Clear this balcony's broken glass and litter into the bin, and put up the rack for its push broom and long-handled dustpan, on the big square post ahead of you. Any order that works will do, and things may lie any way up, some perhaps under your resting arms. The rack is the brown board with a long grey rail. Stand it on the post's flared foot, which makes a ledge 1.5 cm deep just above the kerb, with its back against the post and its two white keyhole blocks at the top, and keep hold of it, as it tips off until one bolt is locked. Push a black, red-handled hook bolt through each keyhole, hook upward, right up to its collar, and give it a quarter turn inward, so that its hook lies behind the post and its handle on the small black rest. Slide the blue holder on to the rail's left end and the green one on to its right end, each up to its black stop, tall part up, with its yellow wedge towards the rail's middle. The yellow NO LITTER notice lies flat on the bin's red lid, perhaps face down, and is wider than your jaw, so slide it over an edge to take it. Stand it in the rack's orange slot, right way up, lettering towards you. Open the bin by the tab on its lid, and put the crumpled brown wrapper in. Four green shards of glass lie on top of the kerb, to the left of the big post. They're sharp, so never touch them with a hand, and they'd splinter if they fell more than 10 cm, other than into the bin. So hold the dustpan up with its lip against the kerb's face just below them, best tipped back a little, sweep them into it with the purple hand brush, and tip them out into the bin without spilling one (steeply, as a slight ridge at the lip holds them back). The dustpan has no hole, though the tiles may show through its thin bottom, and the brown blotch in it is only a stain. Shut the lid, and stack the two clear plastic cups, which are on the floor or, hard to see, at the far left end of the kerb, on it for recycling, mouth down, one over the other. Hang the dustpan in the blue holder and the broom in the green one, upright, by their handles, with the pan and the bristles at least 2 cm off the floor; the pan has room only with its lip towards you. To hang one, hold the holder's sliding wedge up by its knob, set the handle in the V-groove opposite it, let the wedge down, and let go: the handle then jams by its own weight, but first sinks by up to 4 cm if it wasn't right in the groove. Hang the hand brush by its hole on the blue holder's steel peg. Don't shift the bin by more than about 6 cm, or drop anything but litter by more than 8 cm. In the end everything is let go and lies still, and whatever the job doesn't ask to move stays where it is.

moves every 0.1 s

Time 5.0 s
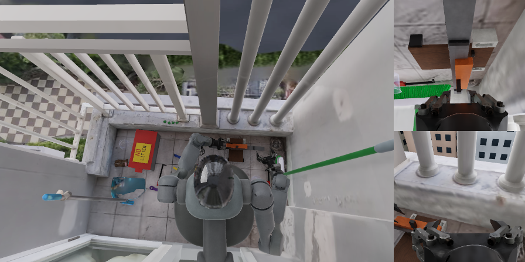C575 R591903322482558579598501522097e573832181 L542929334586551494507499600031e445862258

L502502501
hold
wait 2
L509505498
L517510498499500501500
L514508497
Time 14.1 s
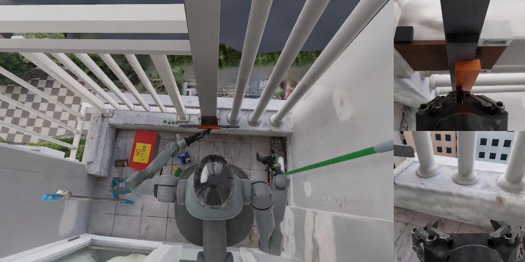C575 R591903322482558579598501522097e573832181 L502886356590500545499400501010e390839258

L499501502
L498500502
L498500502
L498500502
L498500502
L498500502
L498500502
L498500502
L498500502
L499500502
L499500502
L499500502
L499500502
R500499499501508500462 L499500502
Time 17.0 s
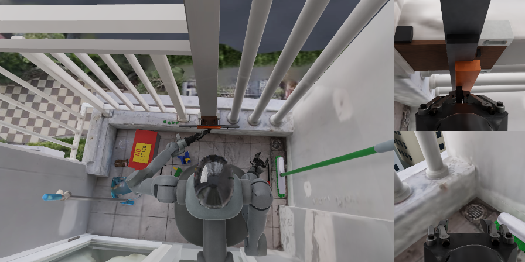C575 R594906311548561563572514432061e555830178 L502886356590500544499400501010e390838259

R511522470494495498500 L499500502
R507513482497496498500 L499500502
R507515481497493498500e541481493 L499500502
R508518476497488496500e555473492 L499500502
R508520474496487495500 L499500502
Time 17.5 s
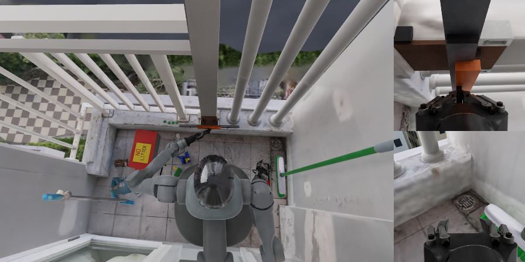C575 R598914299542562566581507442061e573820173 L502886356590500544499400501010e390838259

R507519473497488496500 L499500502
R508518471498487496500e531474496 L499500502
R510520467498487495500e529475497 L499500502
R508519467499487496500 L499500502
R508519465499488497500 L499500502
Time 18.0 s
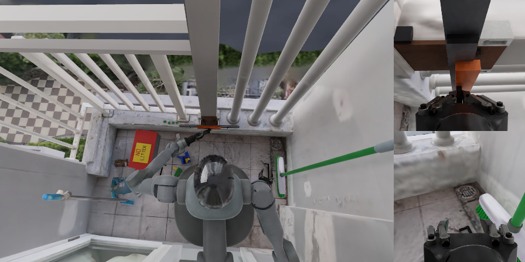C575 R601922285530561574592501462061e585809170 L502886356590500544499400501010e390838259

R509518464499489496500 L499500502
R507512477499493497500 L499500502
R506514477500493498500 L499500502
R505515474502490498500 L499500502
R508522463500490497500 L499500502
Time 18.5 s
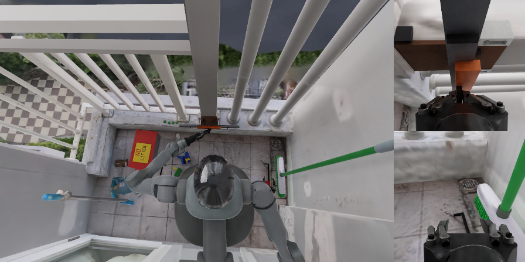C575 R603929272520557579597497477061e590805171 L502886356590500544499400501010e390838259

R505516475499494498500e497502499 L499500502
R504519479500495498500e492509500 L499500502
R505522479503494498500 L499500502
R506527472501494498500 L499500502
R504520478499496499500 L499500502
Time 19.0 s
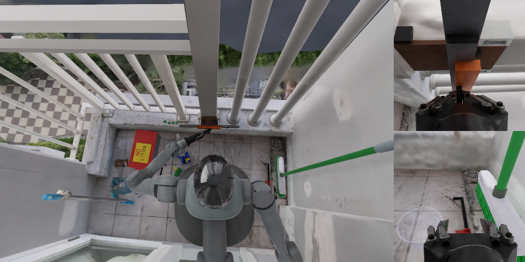C575 R605938261513555582599495488061e588810172 L502886356590500544499400501010e390838259

R502518485500497500500e486515501 L499500502
R501517490501497500500e482519502 L499500502
R505517489501500499500 L499500502
R503513490501499499500 L499500502
R501511492 L499500502
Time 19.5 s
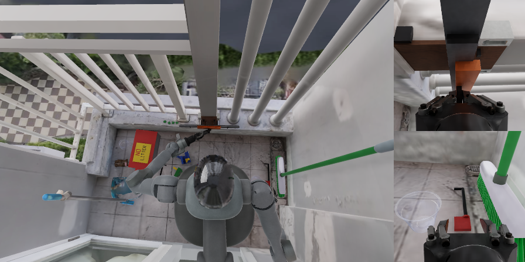C575 R606945256510553584600494492061e584817174 L502886356590500544499400501010e390838259

R500510494e488511502 L499500502
R499508496500499501500e486511501 L499500502
R502506496 L499500502
R503506495501500499500 L499500502
R501507496 L499500502
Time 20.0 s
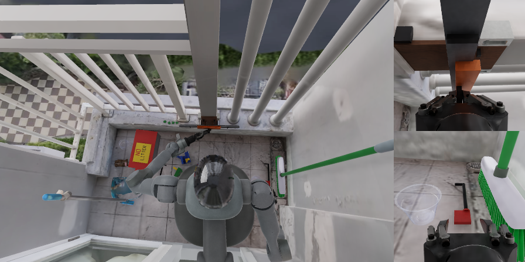C575 R606949254508552585600494494061e580821175 L502886356590500544499400501010e390838259

R500506496 L499500502
R499503498 L499500502
Re493503500 L499500502
Re493503500 L499500502
L499500502
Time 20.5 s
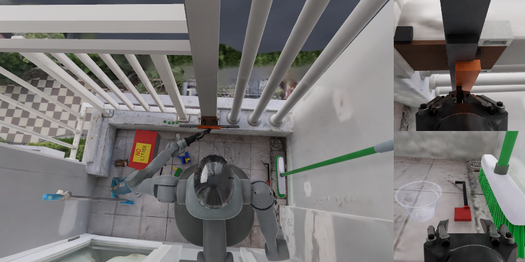C575 R606950253508553585600494494061e579823176 L502886356590500544499400501010e390838259

L499500502
L499500502
L499500502
L499500502
L499500502
L499500502
L499500502
L499500502
L499500502
R500506508500499502500 L499500502
R500511515 L499500502
R502507513 L499500502
R501507509501500501500 L499500502
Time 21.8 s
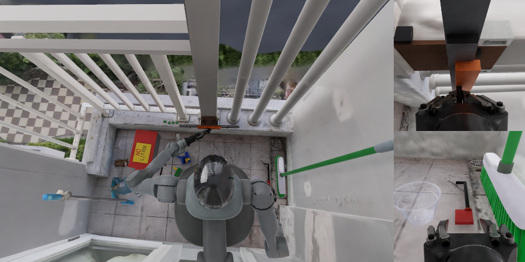C575 R606953258507552585600496494061e579826178 L502886356590500544499400501010e390838259

R501508509e494511507 L499500502
R501506509e493509504 L499500502
R503504506 L499500502
R501505505 L499500502
R501504507 L499500502
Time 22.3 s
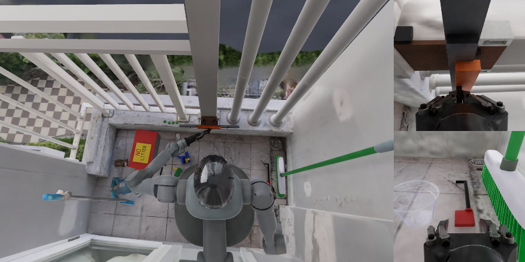C575 R606956262506552585600497494061e578830181 L502886356590500544499400501010e390838259

R501502504 L499500502
R500502503 L499500502
R500503504 L499500502
R500504506 L499500502
R501504505 L499500502
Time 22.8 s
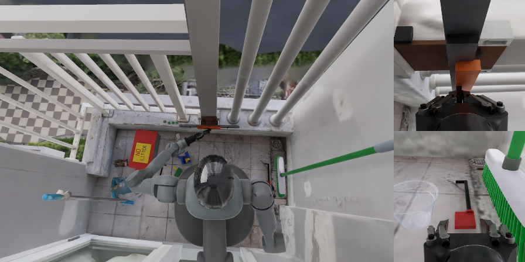C575 R606957264506552585600497494061e578832182 L502886356590500544499400501010e390838259

R501502503500500500460 L499500502
R500501500499500500460e495501499 L499500502
R500500500499500500460e495501499 L499500502
R501499500500501500462 L499500502
R500499499500500500462 L499500502
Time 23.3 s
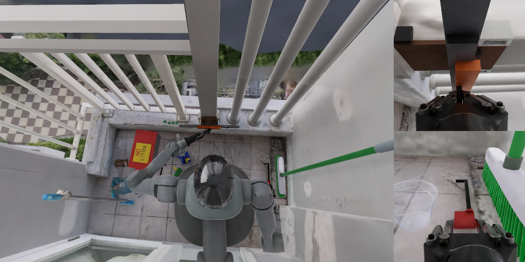C575 R606958265507553585600497494039e577832182 L502886356590500544499400501010e390838259

R500499499500500500462 L499500502
L499500502
L499500502
L499500502
L499500502
L499500502
L499500502
L499500502
L499500502
L499500502
L499500502
L499500502
L499500502
L499500502
R500487500 L499500502
R500474500 L499500502
R500467503501500501490 L499500502
R499465507502499502490 L499500502
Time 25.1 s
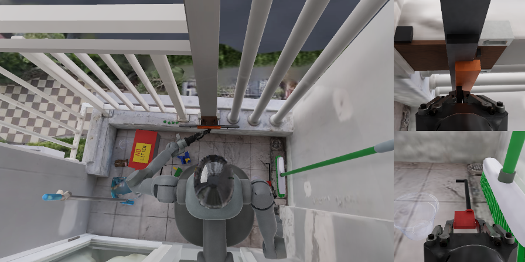C575 R606948264507553585600498493039e577825177 L502886356590500544499400501010e390838259

R493461520506499507490 L499500502
R487458530509499512490 L499500502
R482458536510497515490 L499500502
R480460534509496515490 L499500502
R476461533508495515490e503495499 L499500502
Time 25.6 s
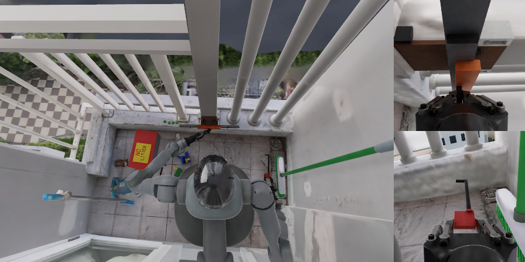C575 R599928279493539592597523498039e582818174 L502886356590500544499400501010e390838259

R472462532507494516490e502498499 L499500502
R474462531506495516490 L499500502
R471462530506494516490 L499500502
R469462529505495517490 L499500502
R468463528503496518490 L499500502
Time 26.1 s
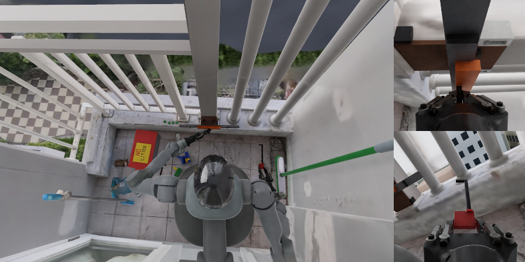C575 R585909294476525594586551508039e585816174 L502886356590500544499400501010e390838259

R466462527502497518490 L499500502
R465462526501498518490 L499500502
R462463524500498518490 L499500502
R460464523500498517490 L499500502
R457467521499498516490e493502498 L499500502
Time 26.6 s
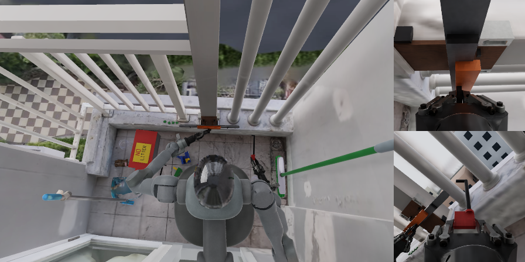C575 R568891307467516593565575510039e585814173 L502886356590500544499400501010e390838259

R455469520499497515490e491504498 L499500502
R459473516499498513490 L499500502
R464478513500499511490 L499500502
R466481511499499511490 L499500502
R466483511499499511490 L499500502
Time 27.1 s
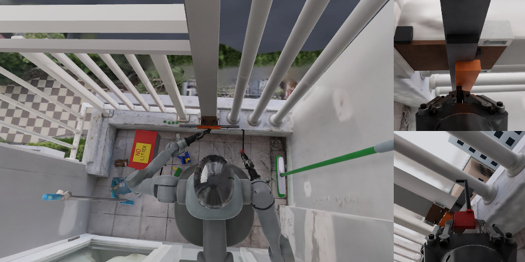C575 R550880314462511592547588510039e582816173 L502886356590500544499400501010e390838259

R465483510499499510490 L499500502
R465484509499499511490e498507504 L499500502
R464484510499499511490e500509505 L499500502
R463487509498498511490 L499500502
R463487509498499511490 L499500502
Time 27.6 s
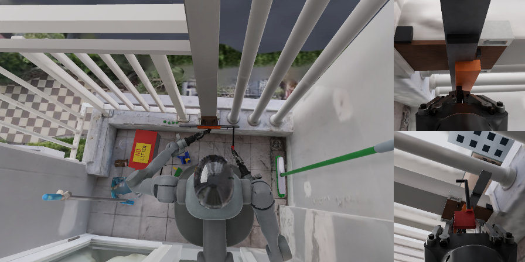C575 R533873319459506591530595507039e580821175 L502886356590500544499400501010e390838259

R463490511498499512490 L499500502
R464493512498499513490e497518511 L499500502
R469495511498499511490e503517513 L499500502
R476498505498498507490 L499500502
R482500505498499506490 L499500502
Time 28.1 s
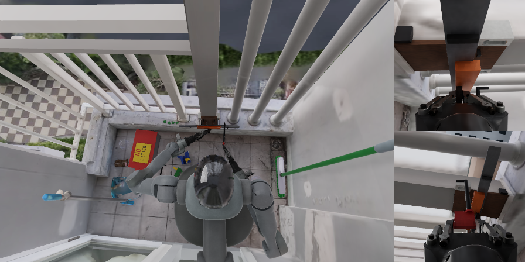C575 R519870324457502590513599504039e578828179 L502886356590500544499400501010e390838259

R484503507498499506490 L499500502
R485502507499499506490e507512513 L499500502
R488502506499500505490e512510513 L499500502
R487503503499498503490 L499500502
R489502502499498503490 L499500502
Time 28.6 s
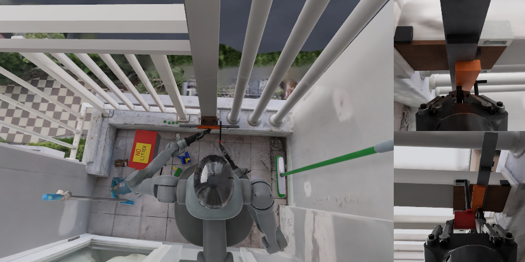C575 R514871327457501590505600501039e579832183 L502886356590500544499400501010e390838259

R492501503 L499500502
R493501503499500502490e506506508 L499500502
R492501504499500503490e508506509 L499500502
R491501502 L499500502
R495501500 L499500502
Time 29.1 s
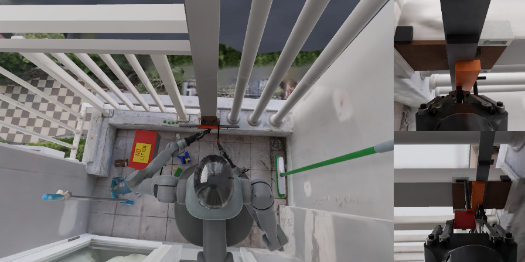C575 R511872328457500590501600500039e580835186 L502886356590500544499400501010e390838259

R498500500 L499500502
L499500502
L499500502
L499500502
L499500502
L499500502
L499500502
L499500502
L499500502
L499500502
L499500502
L499500502
R500500504501498500490 L499500502
R499500507502498500490 L499500502
R501500506 L499500502
R501500504e507502506 L499500502
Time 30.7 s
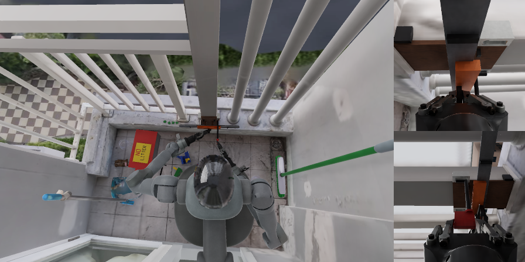C575 R510872330455499589501600502039e581837188 L502886356590500544499400501010e390838259

R501499504e508502507 L499500502
R500500504 L499500502
R500501504 L499500502
R501501505 L499500502
R500500505 L499500502
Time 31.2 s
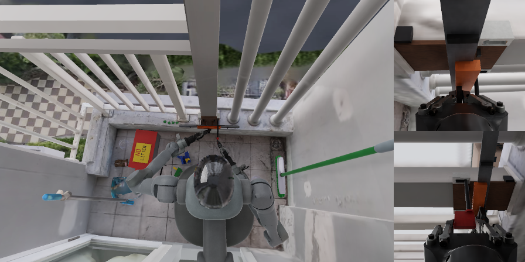C575 R510872332454499589501600502039e583838191 L502886356590500544499400501010e390838259

R500499504 L499500502
L499500502
L499500502
L499500502
L499500502
L499500502
L499500502
L499500502
L499500502
L499500502
L499500502
L499500502
L499500502
R501500507 L499500502
R501500514 L499500502
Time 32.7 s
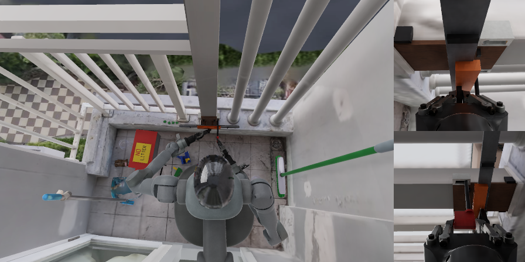C575 R510871335455499589501600502039e583839192 L502886356590500544499400500010e390838259

R501500518 L499500502
R501501518 L499500502
R501501518499500499490 L499500502
R501500518e505509515 L499500502
R501500517500500496490e506508515 L499500502
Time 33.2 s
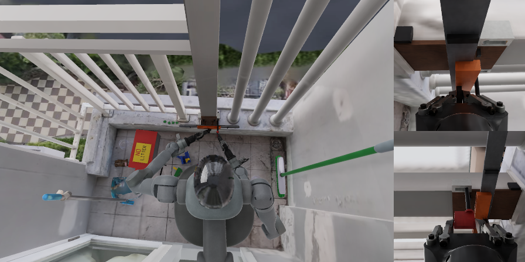C575 R511871344455500589502600501039e582845199 L502886356590500544499400500010e390838259

R500502516500499493490 L499500502
R500501517500499492490 L499500502
R500500517500500492490 L499500502
R500500516500500495490 L499500502
R500499516500500497490 L499500502
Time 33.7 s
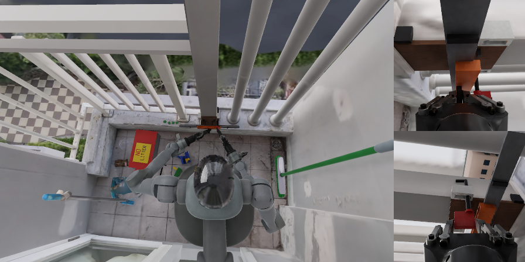C575 R511871353455506589514599500039e583849206 L502886356590500544499400500010e390838259

R500501517 L499500502
R500501518 L499500502
R500501518 L499500502
R500501517500500499490e504506517 L499500502
R500501510e507503512 L499500502
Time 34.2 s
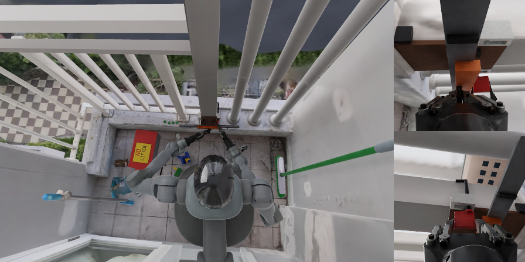C575 R511872362455507589515599500039e583852213 L502886356590500544499400500010e390838260

R500501505 L499500502
R500501506 L499500502
R500501508500500499490 L499500502
R500501511 L499500502
R499501510500500490490 L499500502
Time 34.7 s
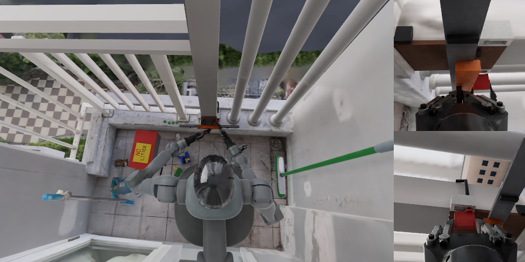C575 R511871363455507589516599500039e584853215 L502886356590500544499400500010e390838260

R499502509500500482490 L499500502
R500500500500500500490 L499500502
R500500500500500500490
R505502505500500496490
R505500503
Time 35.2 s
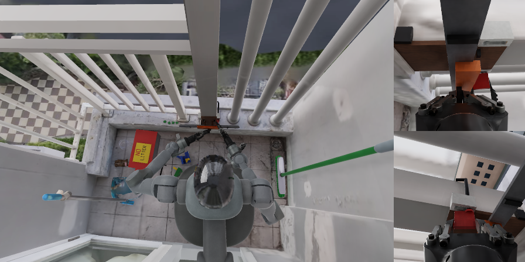C575 R511872363455513588525597499039e585853216 L502886356590500544500400500010e390838260

R505501501
R505501501
R505501501
R505501502501500498490
R505501504501499496490
R505501505501500494490
R505501506501501494490
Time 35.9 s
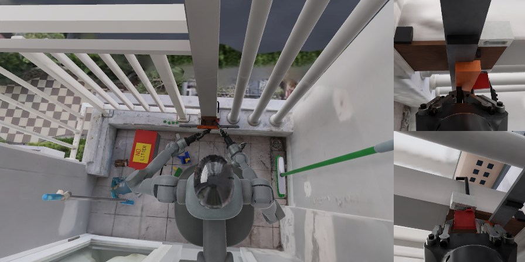C575 R511872363454514587530596500039e586853217 L502886356590500544500400500010e390838260

R505501506501501493490
R505501506501501491490
R505501506500501490490
R506501506500501490490
R506501506501501490490
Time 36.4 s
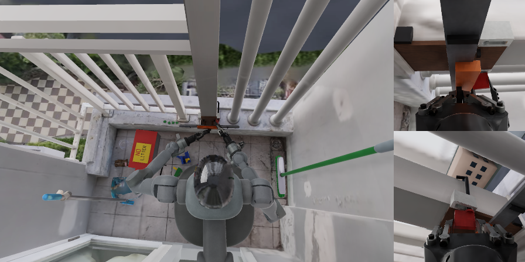C575 R510872364456521587543590500040e587853219 L502886356590500544500400500010e390838260

R506501506501502490490
R506501505501502494490
R506501504
R506501504
R506501504
R506501504
R506501504
R506501504
R506501504
R506501504
R506501504
R506501504
R506501504
R506501504
R506500503500501504490
